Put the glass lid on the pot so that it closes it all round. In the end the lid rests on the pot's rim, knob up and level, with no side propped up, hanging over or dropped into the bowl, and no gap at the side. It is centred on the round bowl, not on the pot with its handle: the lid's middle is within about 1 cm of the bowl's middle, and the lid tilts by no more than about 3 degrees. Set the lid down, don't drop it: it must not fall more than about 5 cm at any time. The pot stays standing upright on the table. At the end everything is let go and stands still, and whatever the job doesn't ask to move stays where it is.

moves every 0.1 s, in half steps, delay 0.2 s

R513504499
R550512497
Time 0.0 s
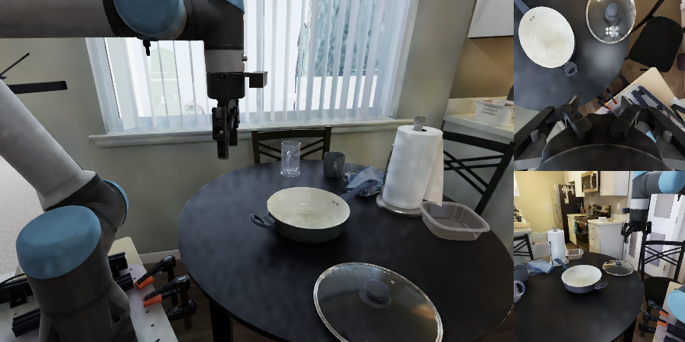C522 R486554393500600498488498401085

R601528493
R652550486
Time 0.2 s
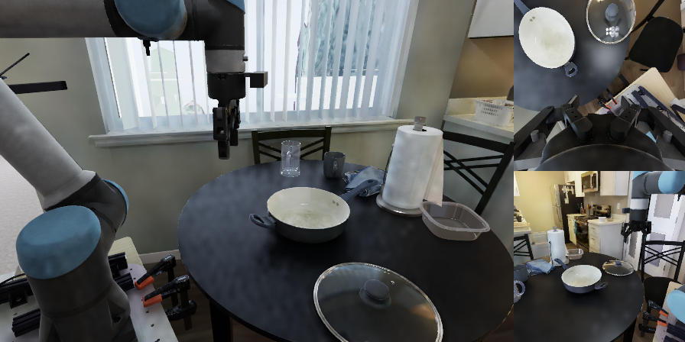C522 R488555393500600498488498401085

R688578472
R709604458
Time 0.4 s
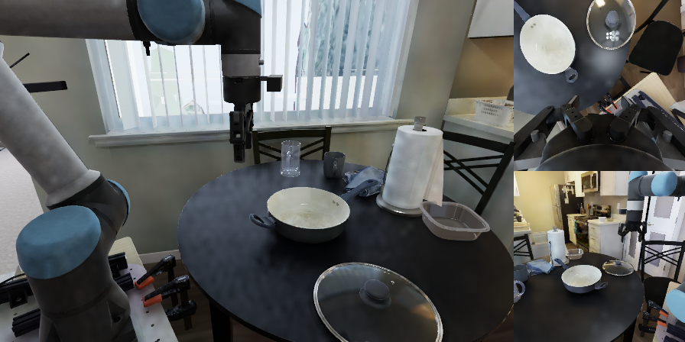C522 R498557392500600498488498401085

R714630440502500501500
R708652428
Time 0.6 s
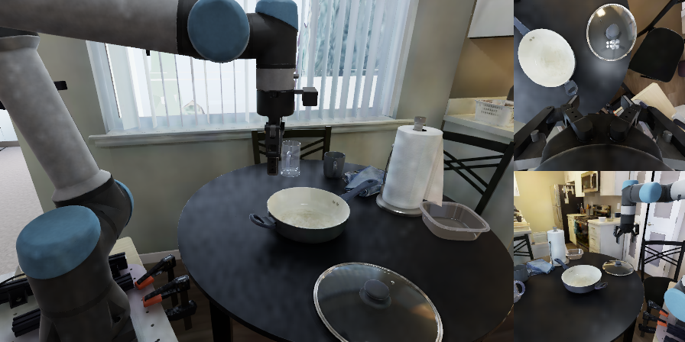C522 R515564390501600498488498401085

R686666418
R658668416
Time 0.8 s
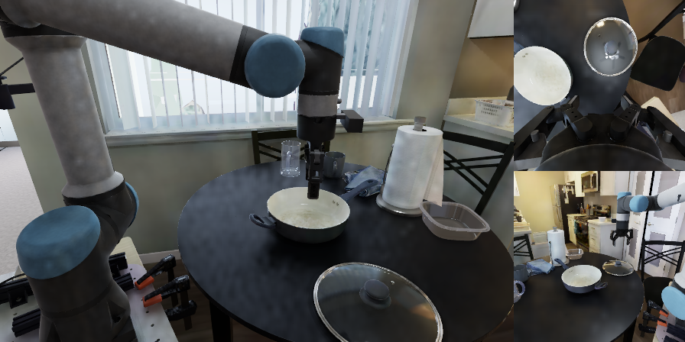C522 R535576384501600499488499401085

R624656420
R588628434
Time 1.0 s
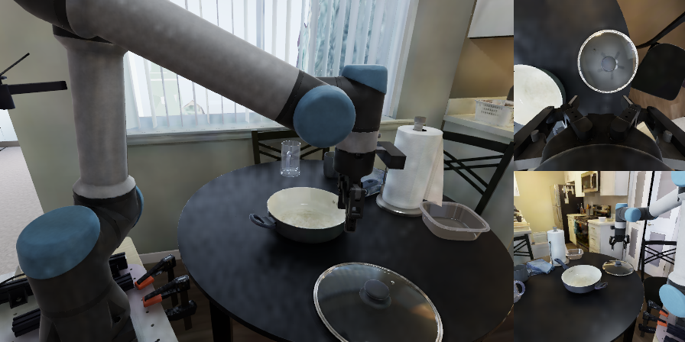C522 R552591377501600499488499401085

R551584457
R521540480
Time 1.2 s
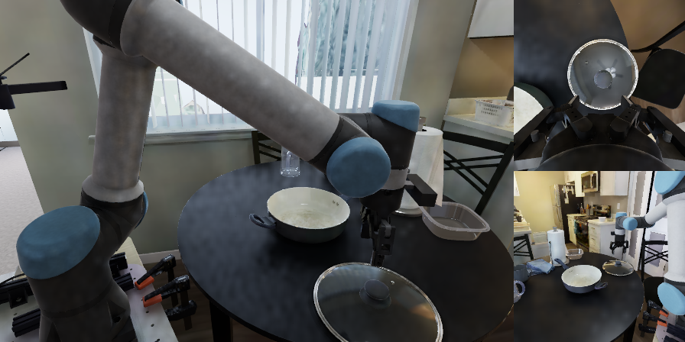C522 R563605370500600499488499401085

R503512495
R498504499
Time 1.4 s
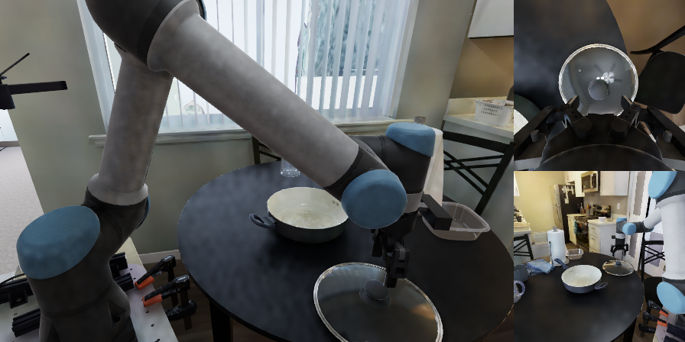C522 R568612366500600499488499401085

R498504499
R498504499
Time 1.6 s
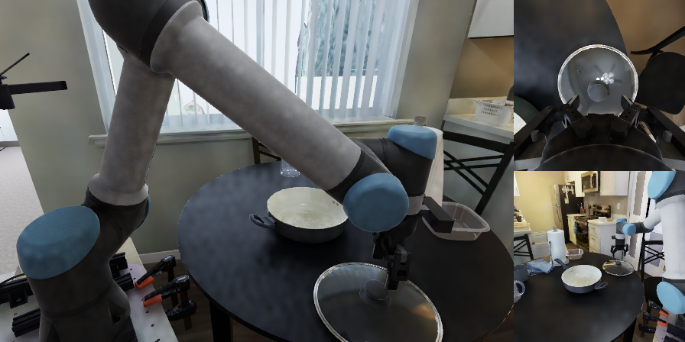C522 R568612366500600499488499401085

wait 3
R498512503
R496520507
R497528508502500501492
R498528506502500501492
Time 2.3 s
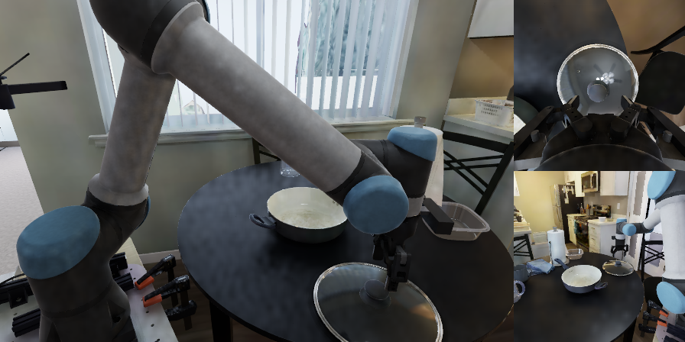C522 R568613366500600499488499401085

R498530503502500501492
R498530503
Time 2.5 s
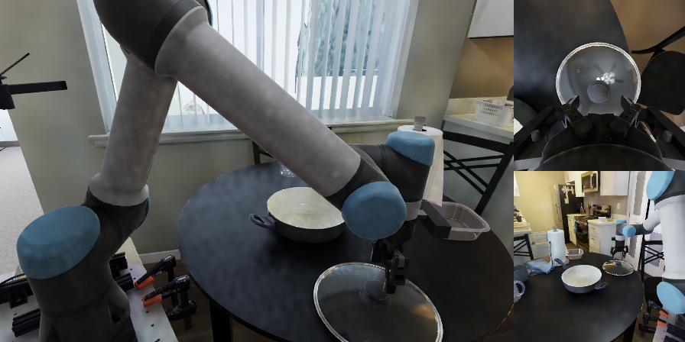C522 R568616367500600500488500401081

R496530502
R499530502
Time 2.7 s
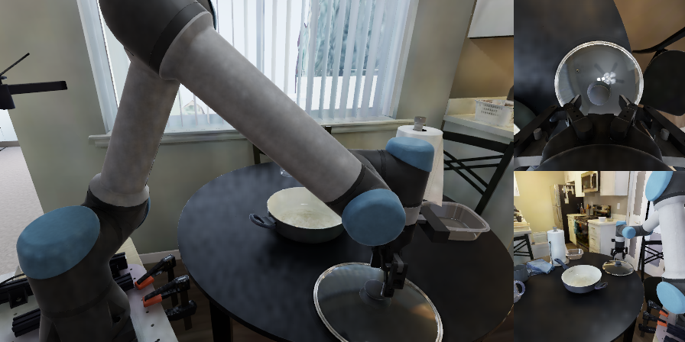C522 R568618367500600500488500401077

R497526501
R499522502
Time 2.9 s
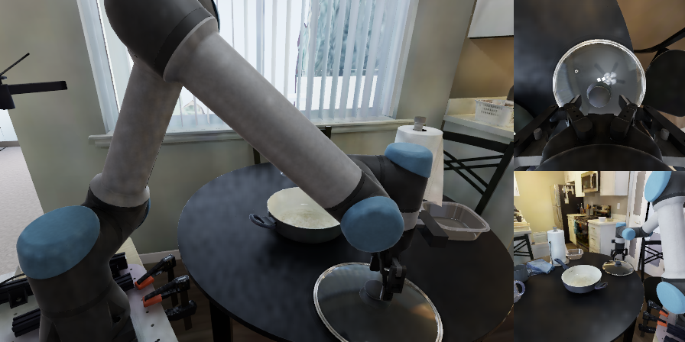C522 R568621367500600500488500401077

R496514502
R499512502
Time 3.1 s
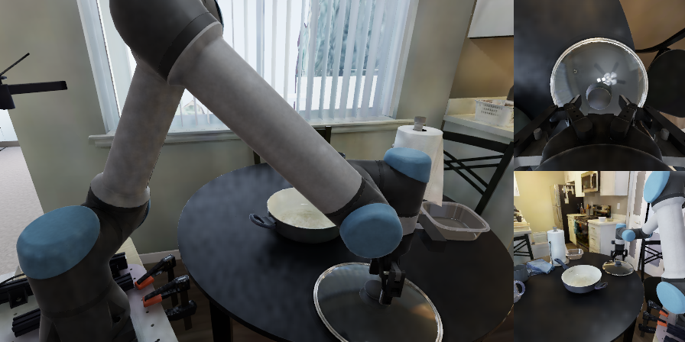C522 R568623367500600500488500401077

R497504501
R499500502
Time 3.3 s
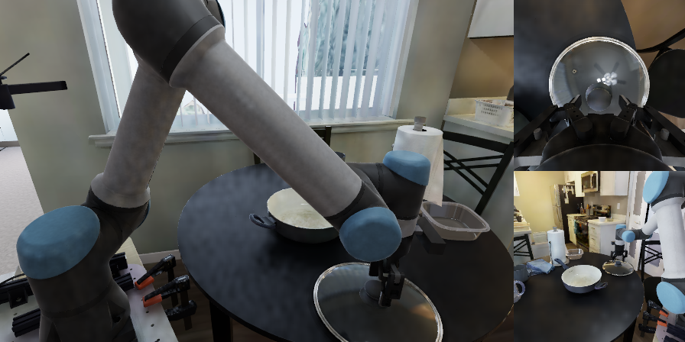C522 R568624367500600500488500401077

R499494502500500500460
R499492502500500500460
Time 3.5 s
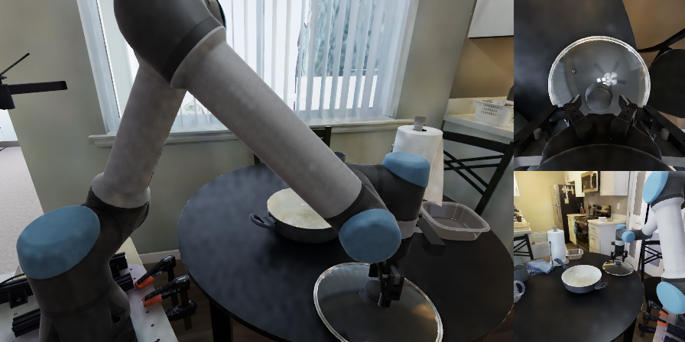C522 R568625367499600500488500401077

R499490502499500497460
R502488501499500497460
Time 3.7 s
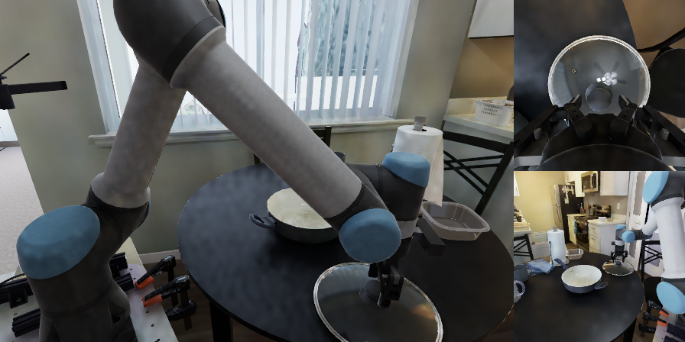C522 R567625367499600500488500401069

R502488501498500499460
R502486501500500500460
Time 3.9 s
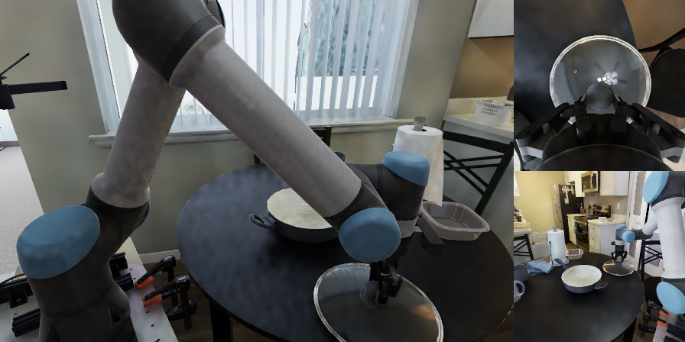C522 R567624367500600500488500401050

R502482501500500500460
R503478502
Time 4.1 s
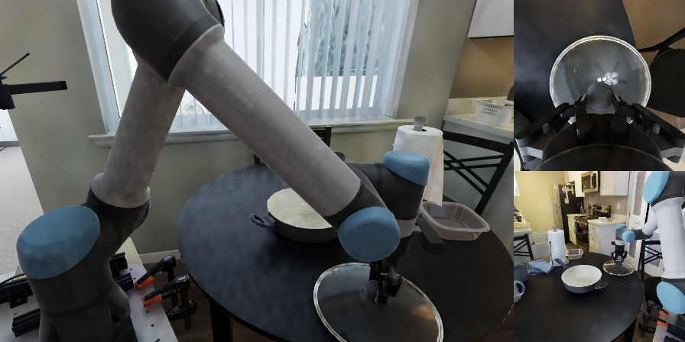C522 R567624367499600500488500401050

R504456501
R504436501
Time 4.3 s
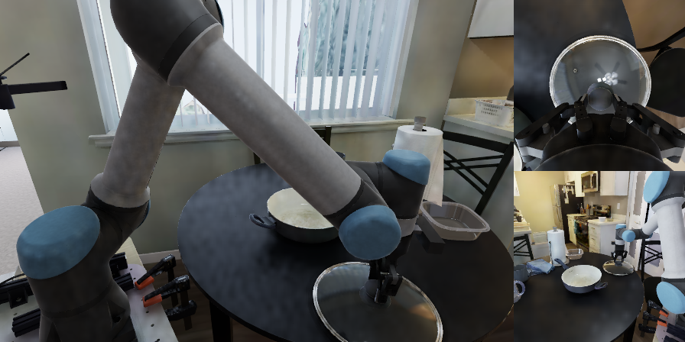C522 R567623367499600500488500401050

R505410503
R503400507
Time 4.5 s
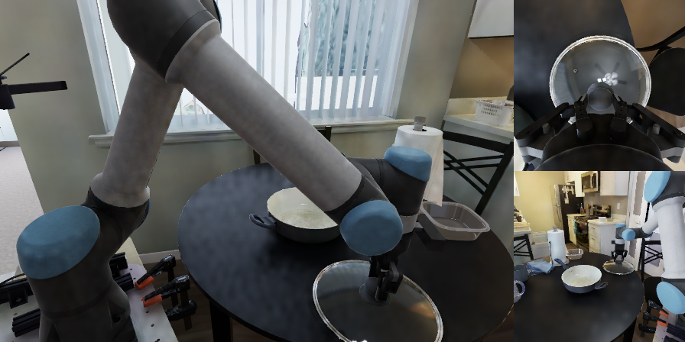C522 R567620367498600500488500401050

R500396522
R495400533
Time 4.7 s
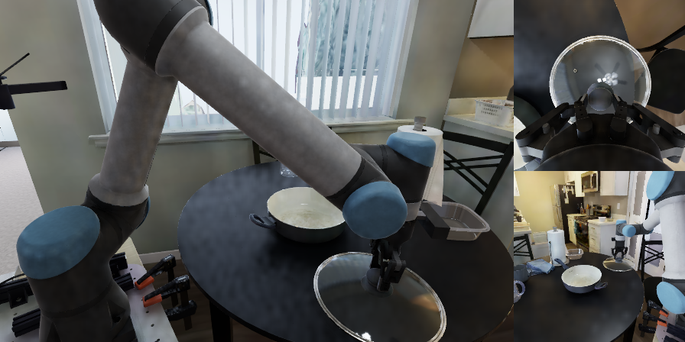C522 R567613367498600500488500401050

R489412553
R485418562
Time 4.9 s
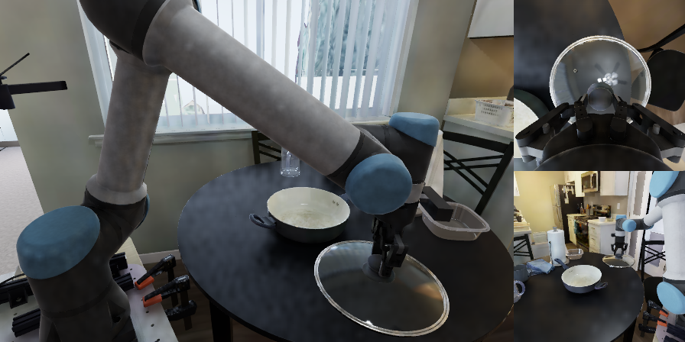C522 R566605369498600500488500401050

R490448547
R498470521
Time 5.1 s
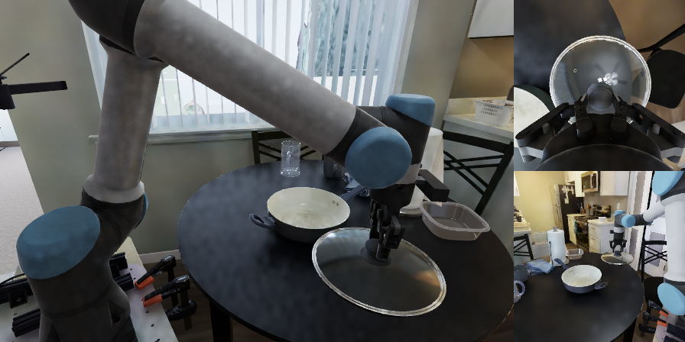C522 R565598374498600500488500401050

R503488502
R503490502
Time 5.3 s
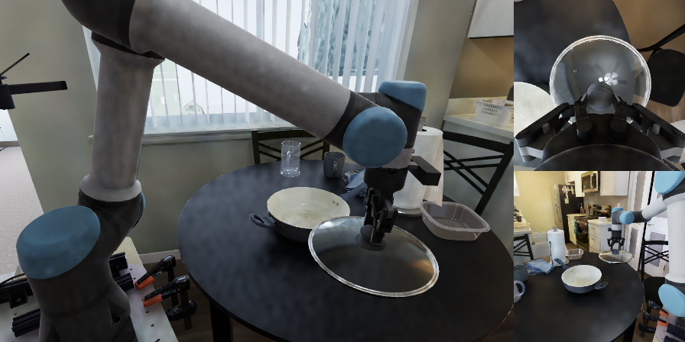C522 R564594378498600500488500401050

R502492501
R502496501
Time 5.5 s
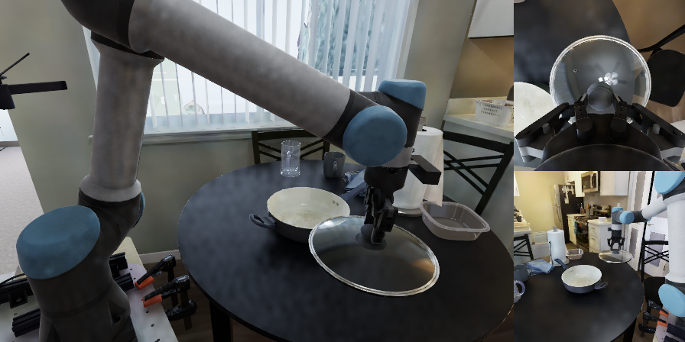C522 R564594378499600500488500401050

hold
hold
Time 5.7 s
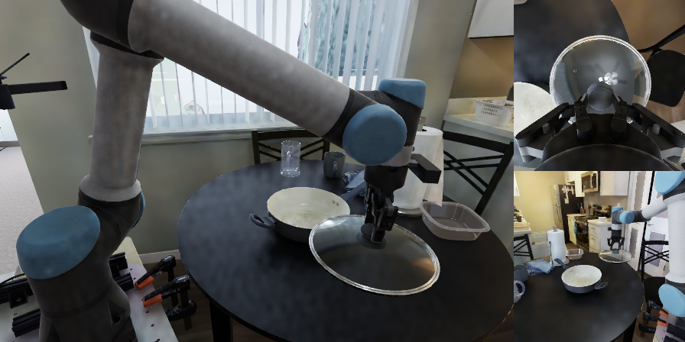C522 R564593378499600500488500401050

hold
hold
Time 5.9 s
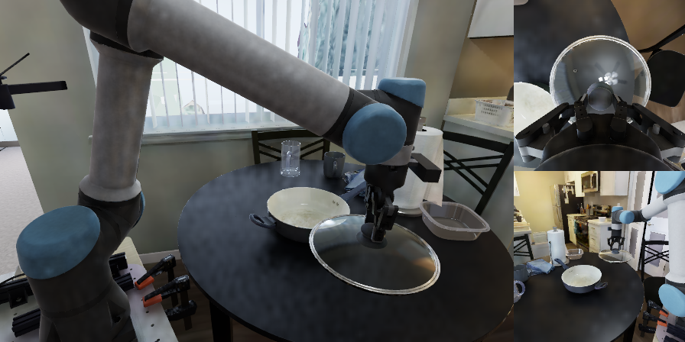C522 R564593378499600500488500401050

R500500522
R496504574
R487508648
R468516712
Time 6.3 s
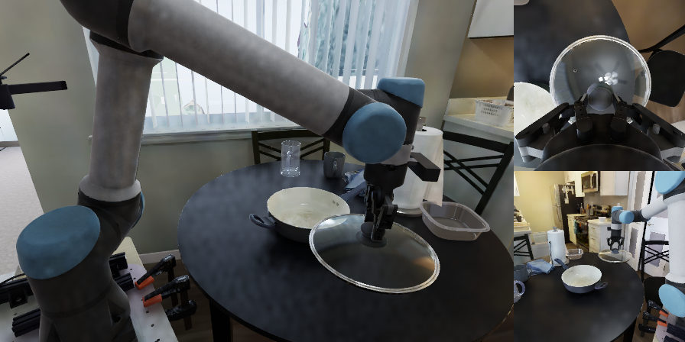C522 R564593380500600500488500401050

R445520750
R421524760
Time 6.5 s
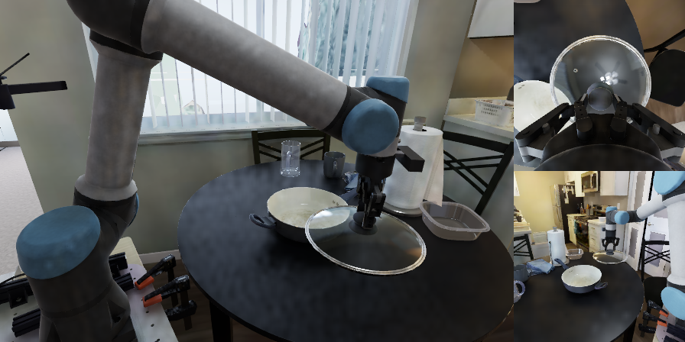C522 R563593395500600500488500401050

R408522740
R410520695
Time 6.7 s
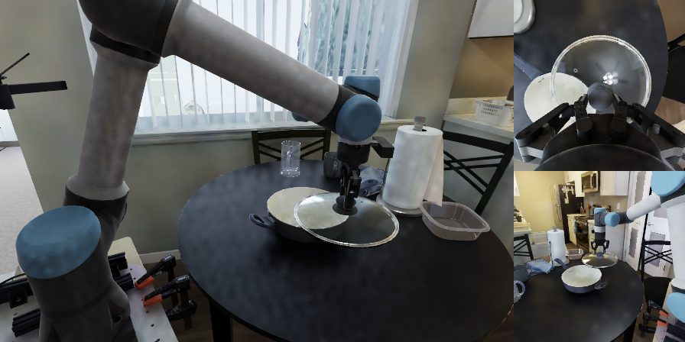C522 R557594418500600500488500401050

R433516624
R468512555
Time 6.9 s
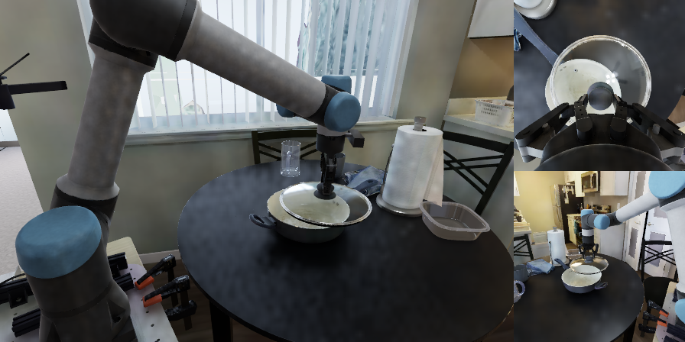C522 R549596440500600500488500401050

R492510512
R500508500
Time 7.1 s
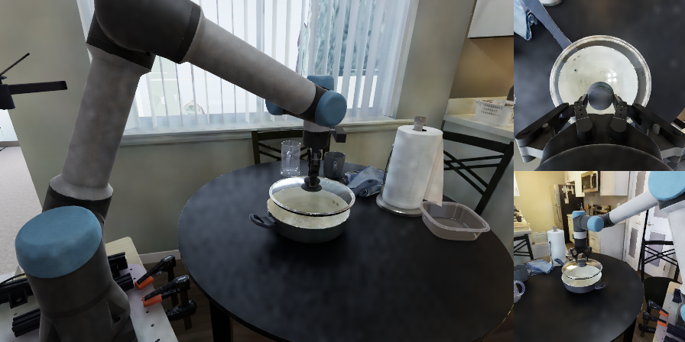C522 R543597450500600500489500401050

R500508500
R498508499
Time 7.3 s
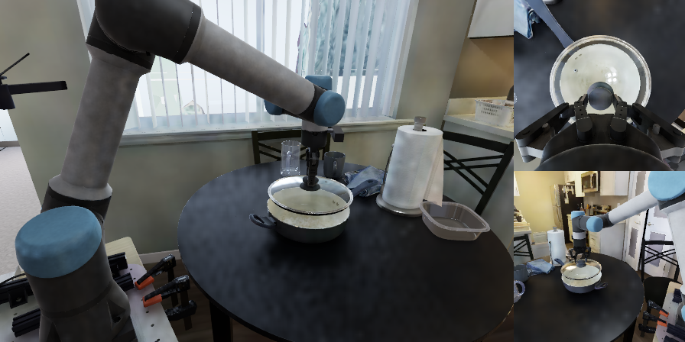C522 R543597451500600500488500401050

R498508499
R498506499
hold
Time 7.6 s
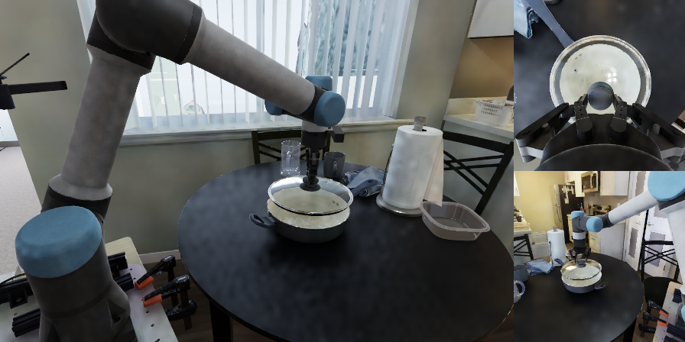C522 R543597451500600500488500401050

hold
hold
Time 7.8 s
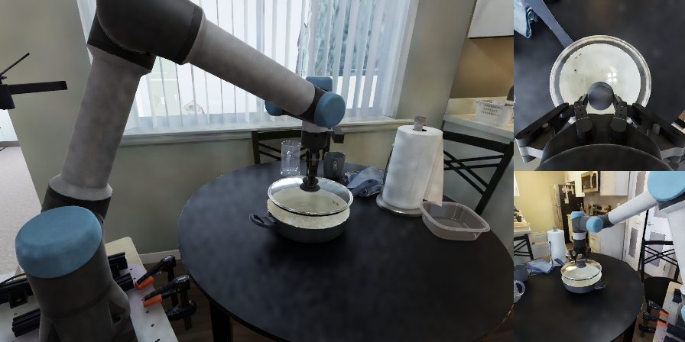C522 R543597451500600500488500401050

R497508501
R496516502
R495520504
R496518502
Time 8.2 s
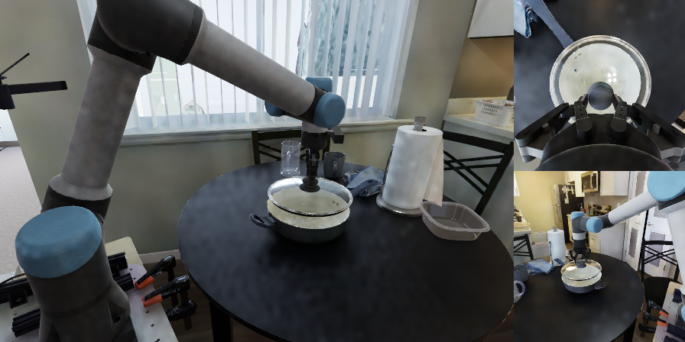C522 R543598451500600500488500401050

R496518502
R497518501
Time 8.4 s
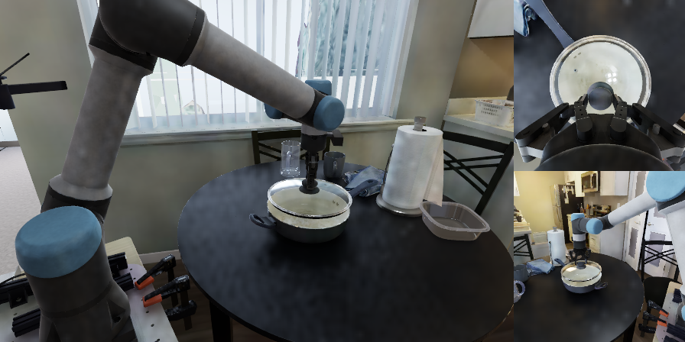C522 R543600451500600500488500401050

R497516501
R497512501
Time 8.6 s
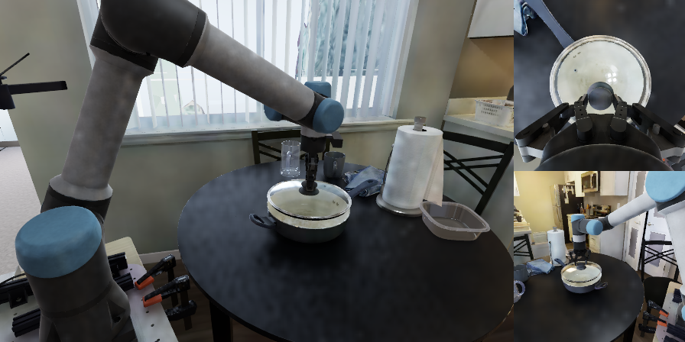C522 R542601451499600500488500401050

R497512501
R497512501
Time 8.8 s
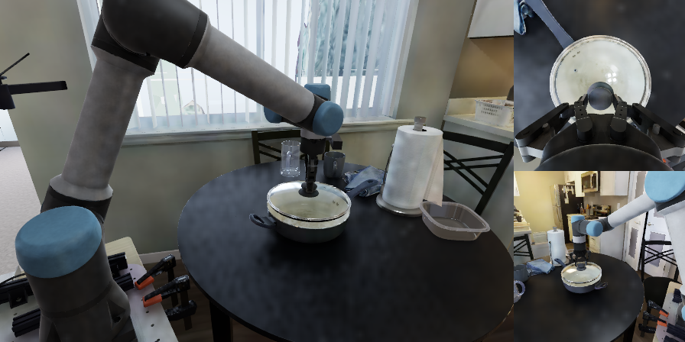C522 R542603451499600500488500401050

R499512502
R499510502
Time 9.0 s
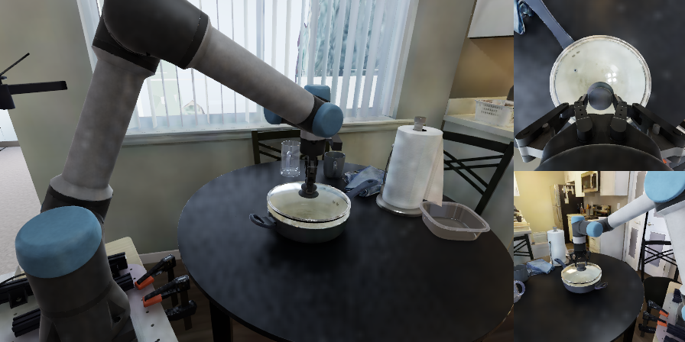C522 R542603451499600500488500401050

R499510502
R497508501
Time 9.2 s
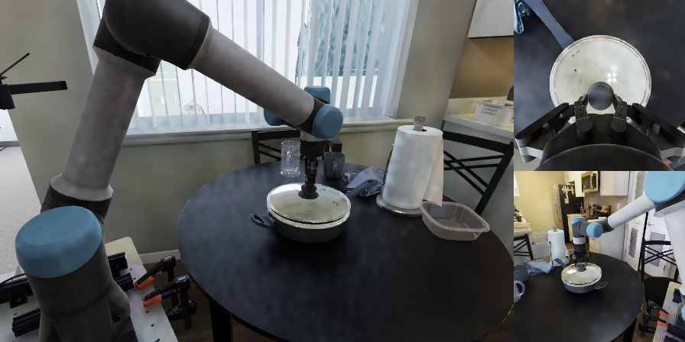C522 R542604451499600500488500401050

R497506501
R497506501
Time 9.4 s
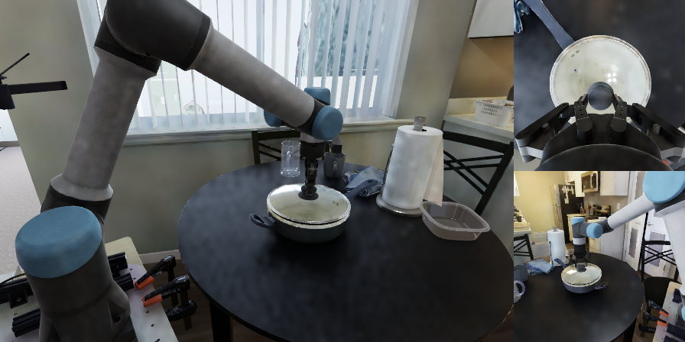C522 R542605451499600500488500401050

R500506500
R500508500
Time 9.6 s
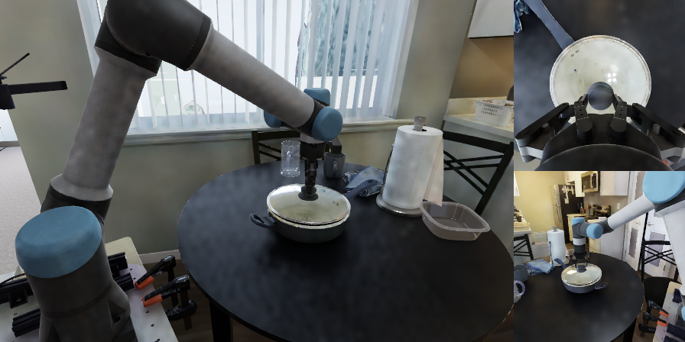C522 R542605451499600500488500401050

R500508500
R498508499
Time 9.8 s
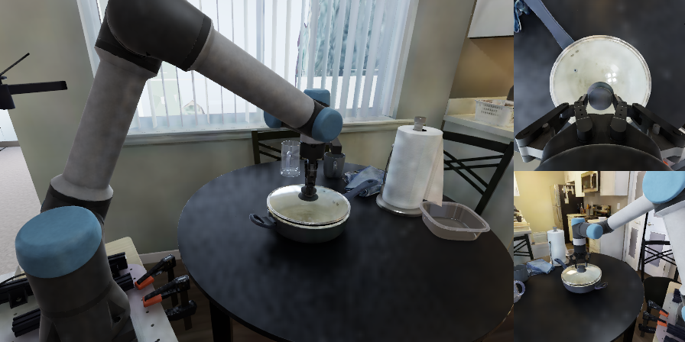C522 R542606451499600500488500401050

R498506499
R498506499
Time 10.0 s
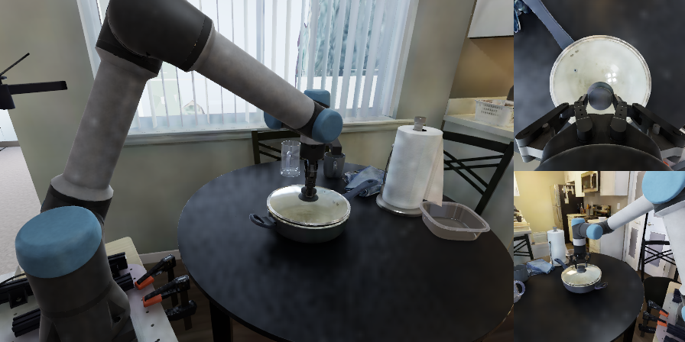C522 R542607451499600500488500401050

R500506500
R500508500
